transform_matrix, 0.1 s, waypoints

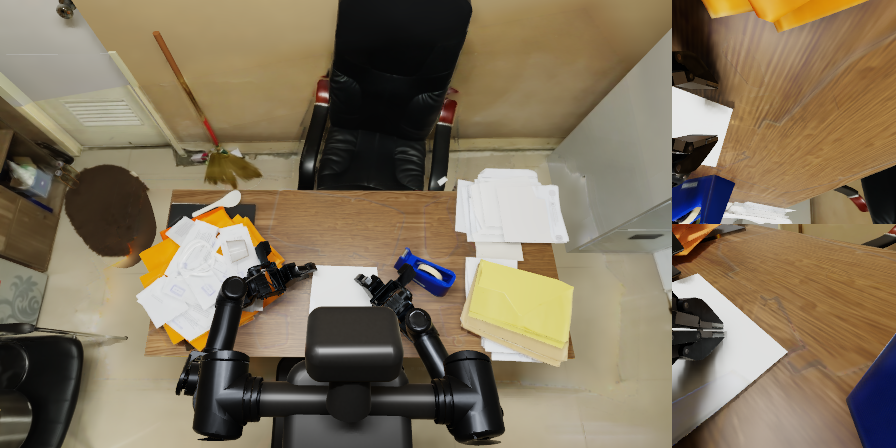R 351 -58 20, 51 49 -71, -51 -49 -71, 2. L 373 114 37, 34 -68 -65, 29 -59 76, 45. Camera 40 23 1342, 36 0 -93, 1 -100 0
right matrix: 0.697 -0.507 0.507 0.351 -0.717 -0.494 0.492 -0.058 0.001 -0.706 -0.708 0.020; gripper: 0.002
left matrix: 0.895 0.287 0.340 0.373 0.445 -0.587 -0.676 0.114 0.005 0.757 -0.654 0.037; gripper: 0.045

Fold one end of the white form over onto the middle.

right matrix: 0.700 -0.505 0.505 0.351 -0.714 -0.497 0.493 -0.058 0.002 -0.706 -0.709 0.016
left matrix: 0.896 0.289 0.338 0.373 0.444 -0.589 -0.675 0.113 0.004 0.755 -0.656 0.029
